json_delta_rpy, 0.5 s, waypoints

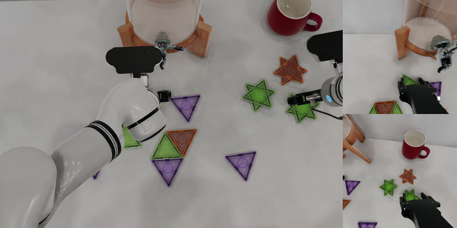R 412 -315 33, 22 2 -97, 9 -100 0, 62. L 464 33 16, 38 -3 -93, -7 -100 0, 62. Camera 169 14 928, 26 -3 -97, -11 -99 0

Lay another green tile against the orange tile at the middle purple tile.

{"right": {"position": {"x": -0.5, "y": 0.0, "z": -0.4}, "rotation": {"roll": 0.0, "pitch": 0.0, "yaw": -0.1}, "grip": 1.00}, "left": {"position": {"x": -7.5, "y": 1.2, "z": -0.5}, "rotation": {"roll": 0.2, "pitch": 1.0, "yaw": 0.0}, "grip": 1.00}}
